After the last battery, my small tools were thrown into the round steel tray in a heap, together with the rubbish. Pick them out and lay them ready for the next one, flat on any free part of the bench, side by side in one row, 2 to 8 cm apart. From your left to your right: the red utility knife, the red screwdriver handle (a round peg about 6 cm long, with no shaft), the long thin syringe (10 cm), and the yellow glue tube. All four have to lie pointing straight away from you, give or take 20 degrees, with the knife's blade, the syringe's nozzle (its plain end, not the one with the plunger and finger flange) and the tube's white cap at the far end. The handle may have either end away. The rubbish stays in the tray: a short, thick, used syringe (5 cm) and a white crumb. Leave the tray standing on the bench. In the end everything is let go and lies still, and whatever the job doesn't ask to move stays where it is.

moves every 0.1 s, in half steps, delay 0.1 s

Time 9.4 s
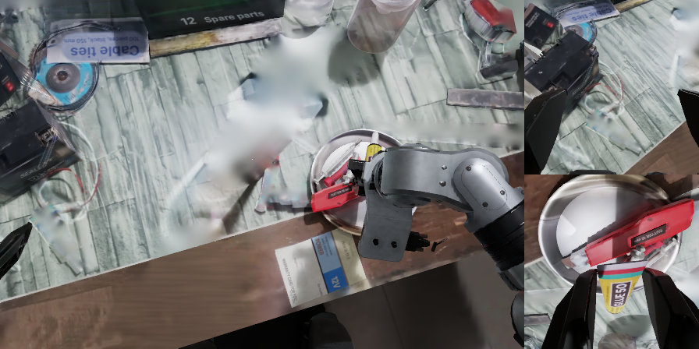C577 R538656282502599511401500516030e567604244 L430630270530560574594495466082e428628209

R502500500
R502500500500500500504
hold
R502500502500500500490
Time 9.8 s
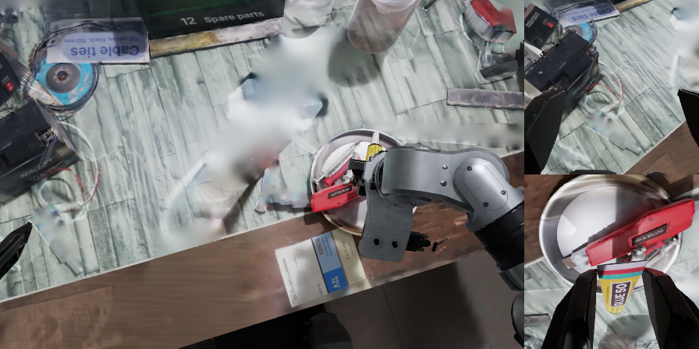C577 R538656282502599511401500516030e567604244 L430630270530560574594495466082e428628209

R500500500
R500500500500500500504
hold
R500500502500500500490
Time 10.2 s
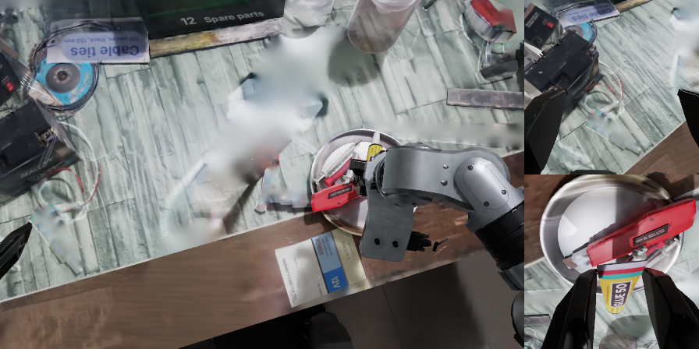C577 R538656282502599511401500516030e567604244 L430630270530560574594495466082e428628209

hold
R480500497506496500504
R458500493514492503500
R437500490520488505490
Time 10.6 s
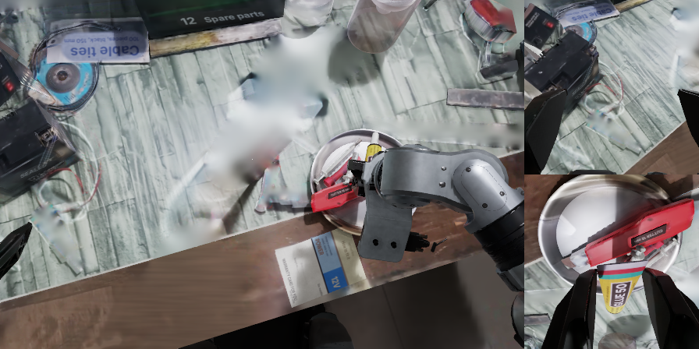C577 R536657281501599513401499515030e567605244 L430630270530560574594495466082e428628209

R426498491526486508490
R425498489528486508504e492516501
R425500489528488506500e488516505
R427510485526488504490
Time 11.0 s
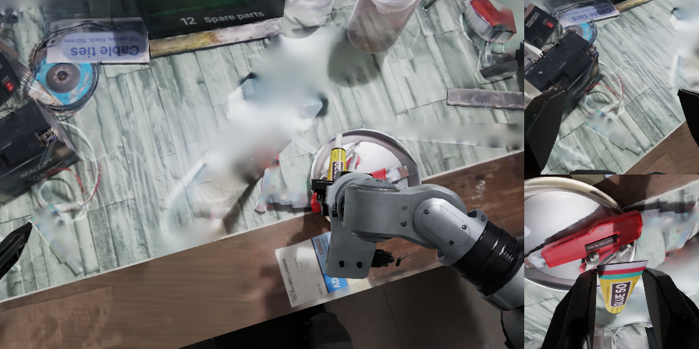C577 R525657279496597526400494507030e566609243 L430630270530560574594495466082e428628209

R427516485526490502490
R437526486526492500504
R441534486524494500500
R457542489520496497490
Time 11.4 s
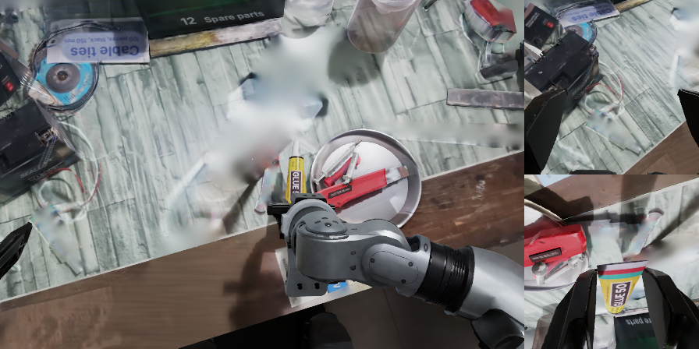C577 R512660276492592539400492500030e561615244 L430630270530560574594495466082e428628209

R468544494516496499490e474528498
R486532499510498499504e486510501
R490532497
R488530495502498500490
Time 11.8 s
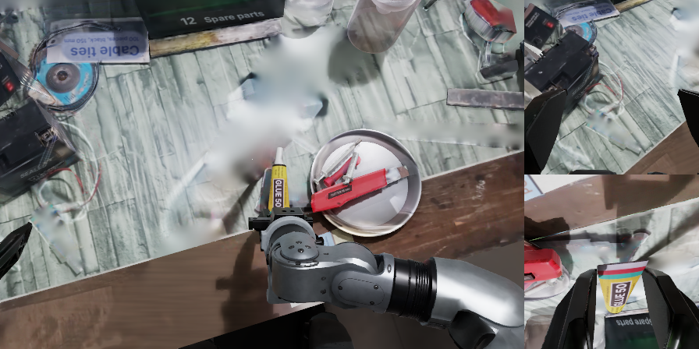C577 R508667275493588546400493498030e557620244 L430630270530560574594495466082e428628209

R490524495
R494522496502498500504
R492520495
R492520495502498500490
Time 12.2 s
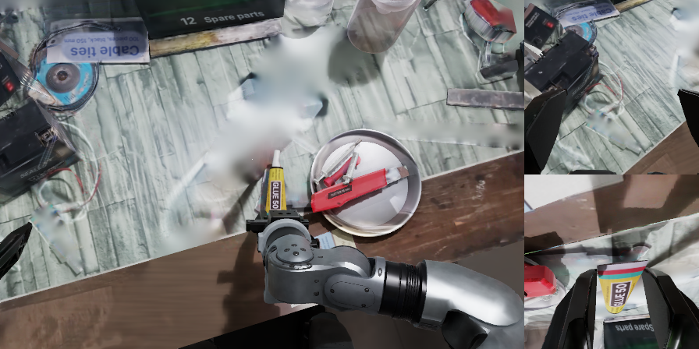C577 R507671275493588547400493498030e556621243 L430630270530560574594495466082e428628209

R492516495
R494516494500498500504
R494514494
R494514494500496500490
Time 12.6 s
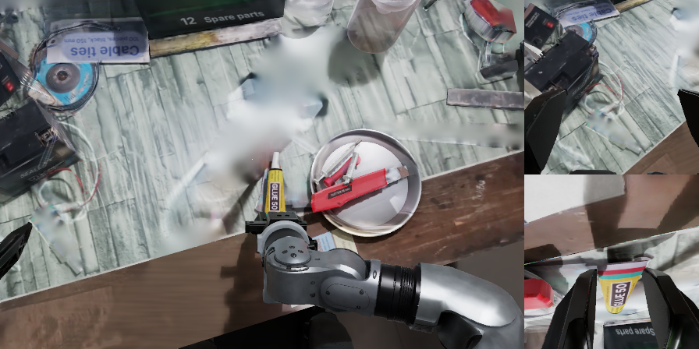C577 R507674275493588548400493498030e555623243 L430630270530560574594495466082e428628209

R492514493
R492510493500498502516
R492506493500498502516
R492504493500498502511
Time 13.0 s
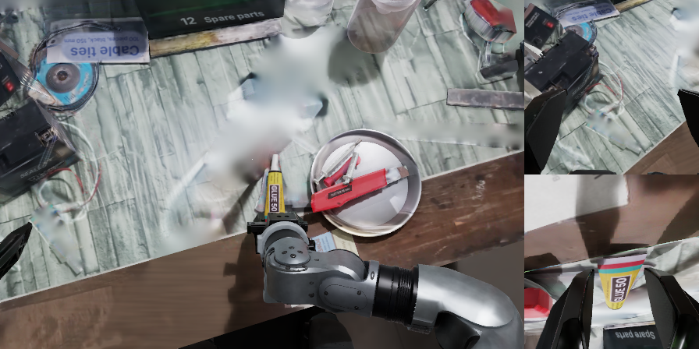C577 R507675275493588548400493498039e555623242 L430630270530560574594495466082e428628209

R494502494
R494502494
R493502491
R494502494
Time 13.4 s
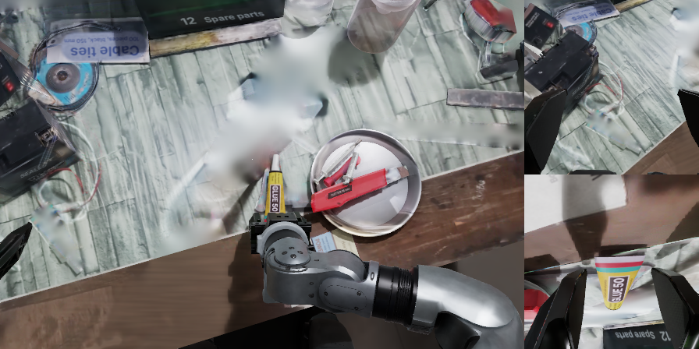C577 R507675275493588548400493498045e555623242 L430630270530560574594495466082e428628209

R496502496
hold
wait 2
R500484500
R500470500
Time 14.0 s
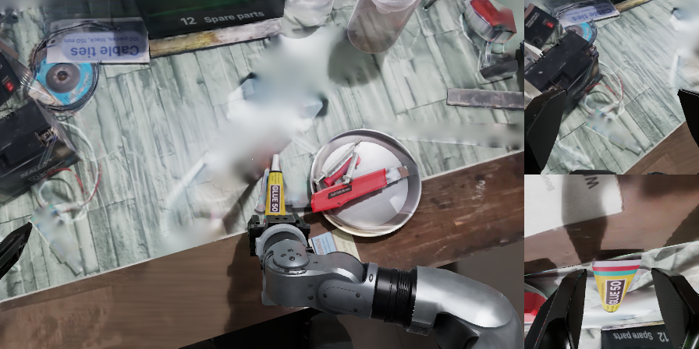C577 R506675275492588548400493497045e555623242 L430630270530560574594495466082e428628209

R511452509494504500500
R523442518488510497500
R540450529482516497500
R548460533476518498500
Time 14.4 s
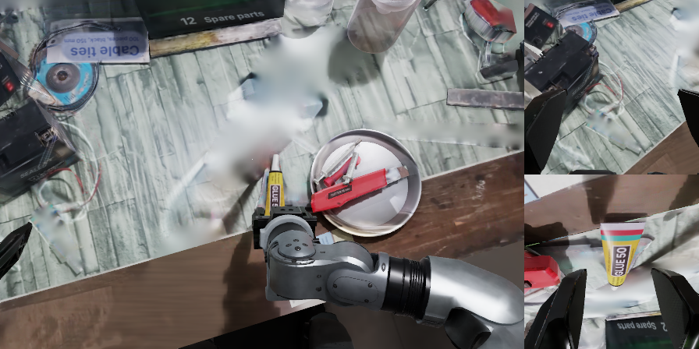C577 R508668277494589545400494500045e557619244 L430630270530560574594495466082e428628209

R559472540474522500500
R561478542474524500500
R563484542474524502500
R561486544474522502500e505452518
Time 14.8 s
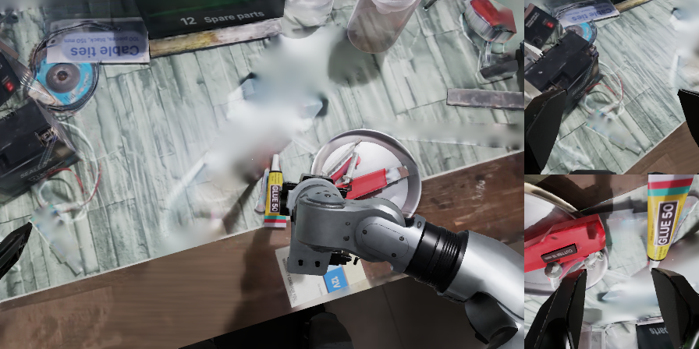C577 R519663283501595532401497512045e560612247 L430630270530560574594495466082e428628209

R542488531482516503500e501464514
R540494525484514503500
R539498521484514503500
R536494525488514503500
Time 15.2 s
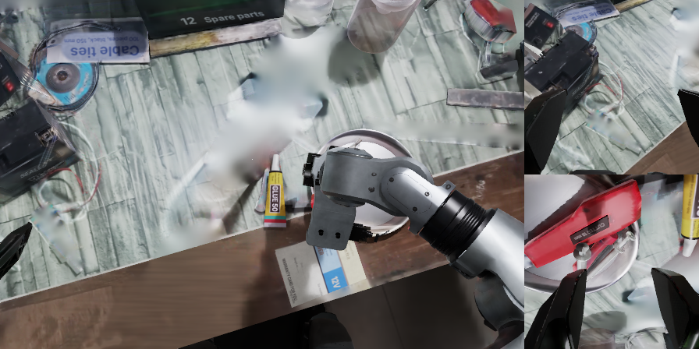C577 R526663288503598521402499521045e560606250 L430630270530560574594495466082e428628209

R531496520490512503500
R525496518492510503500
R521496519492510503500
R517498515494508504500
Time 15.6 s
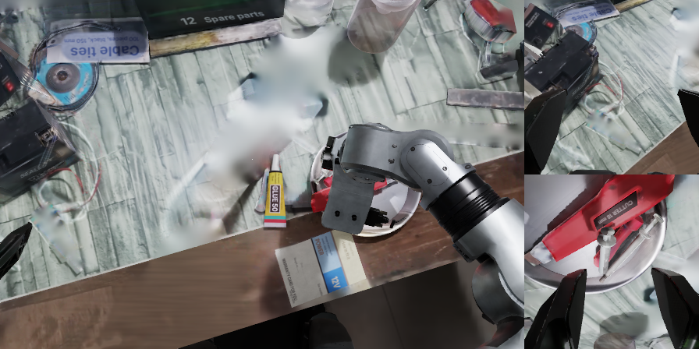C577 R532663291504599514404500527045e558605251 L430630270530560574594495466082e428628209

R513500513496508504500
R511502513498506504500
R507498513
R505500510
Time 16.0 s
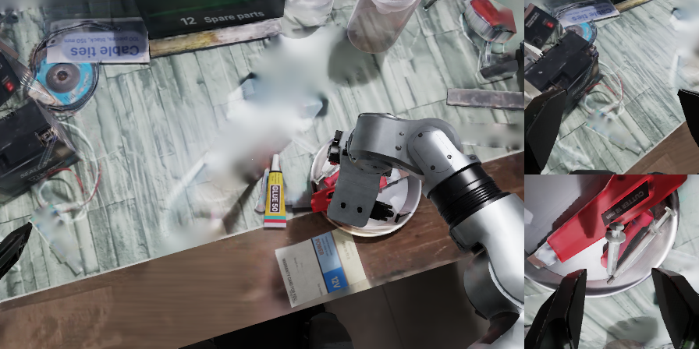C577 R534665292503599511405500530045e557605252 L430630270530560574594495466082e428628209

R505502508
R505502508
R505500508
R504498506
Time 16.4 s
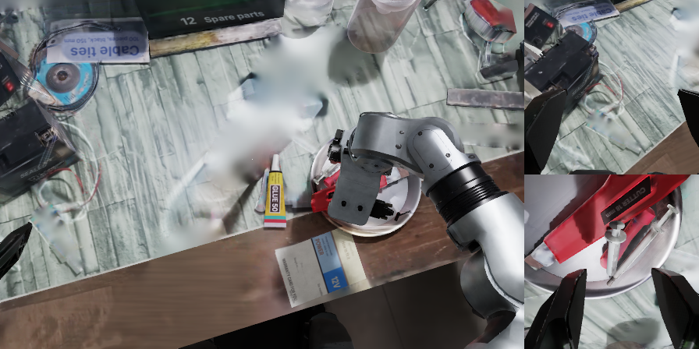C577 R534666293503599511405499530045e556605252 L430630270530560574594495466082e428628209

R504496504
R504494504
R504494504
R504494506
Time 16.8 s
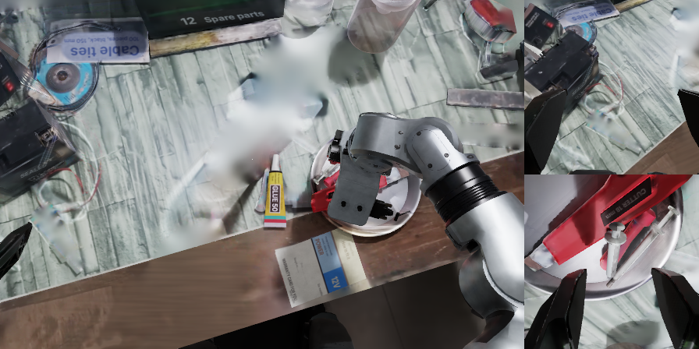C577 R534666293503599511404499530045e556605252 L430630270530560574594495466082e428628209

R504494506
R502494504
R500496502
R498496502
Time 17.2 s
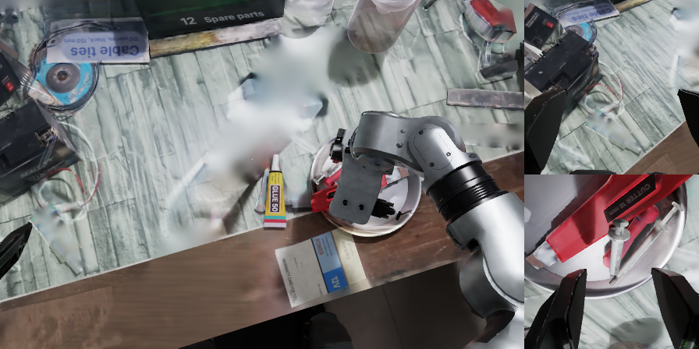C577 R535666293503599511405500530045e556605252 L430630270530560574594495466082e428628209

R498496502
hold
hold
hold
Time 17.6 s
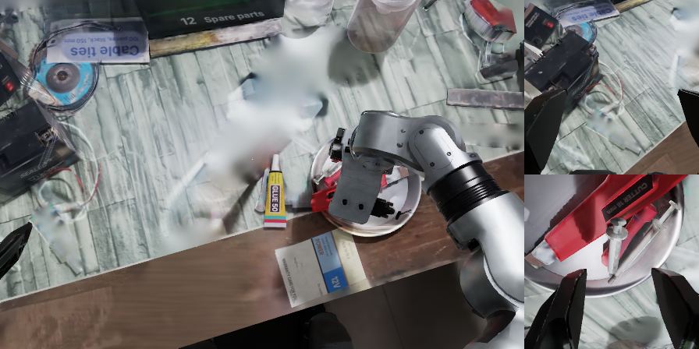C577 R534666293503599511405499530045e556605252 L430630270530560574594495466082e428628209

hold
R502504500498504500480
R504508500498506500480
R504514500498508500489
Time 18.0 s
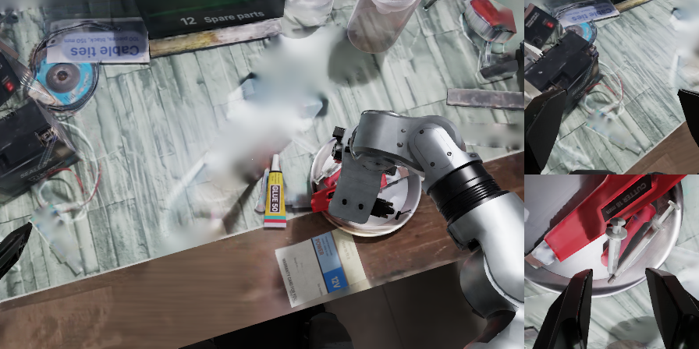C577 R535666294503599511405499531032e556605252 L430630270530560574594495466082e428628209

R502518500498506500500
R500522498
R502524496
R504526494
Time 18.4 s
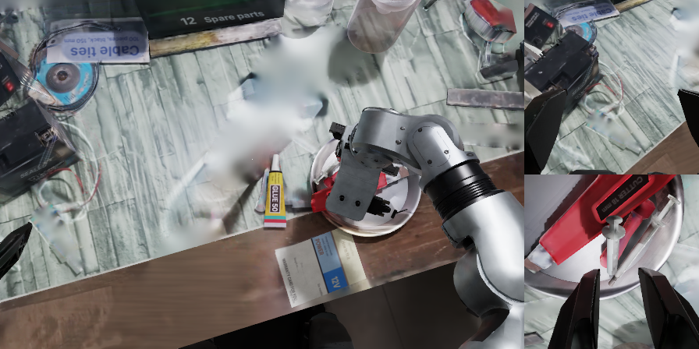C577 R534667294502599511406498535026e555606253 L430630270530560574594495466082e428628209

R504528494
R504526494
R506526494
R506520494
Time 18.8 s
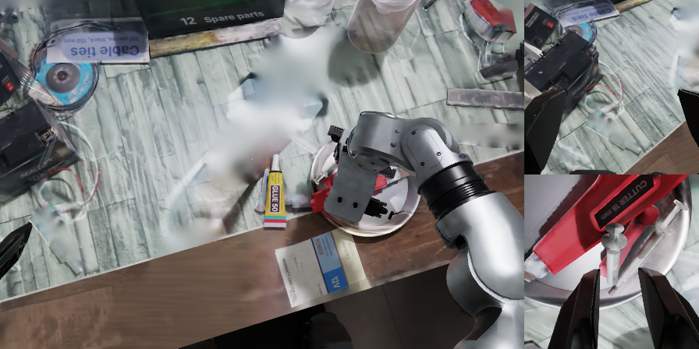C577 R534670294502599511406498535026e553607253 L430630270530560574594495466082e428628209

R505516492
R505510492498498498474
R503506492498498498474
R502504494498498498489
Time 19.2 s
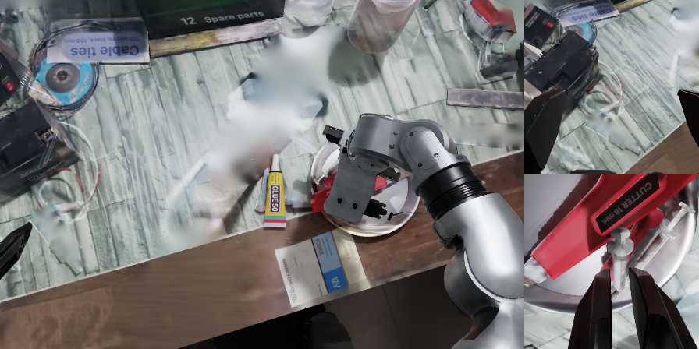C577 R534671294502599511406498535011e553607253 L430630270530560574594495466082e428628209

R504504494498500496491
R506504494498500496491
R504502496498500498491
R504494496
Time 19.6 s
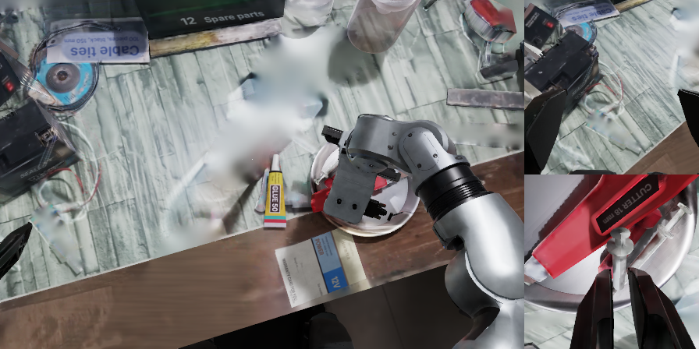C577 R535671294503599511406499535010e553607253 L430630270530560574594495466082e428628209

R502486496
R500478498
R496476498
R498484498
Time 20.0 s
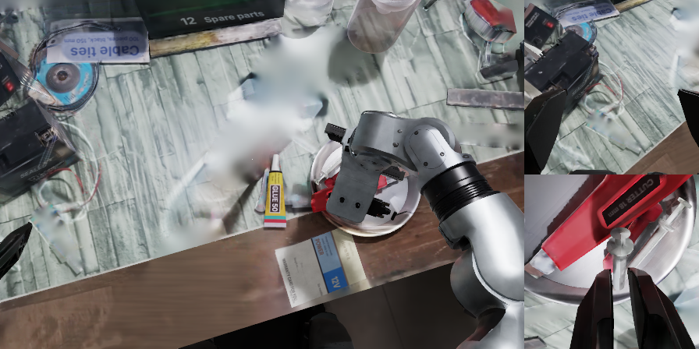C577 R535668294504599510407500536010e554606253 L430630270530560574594495466082e428628209

R496494498
hold
hold
hold
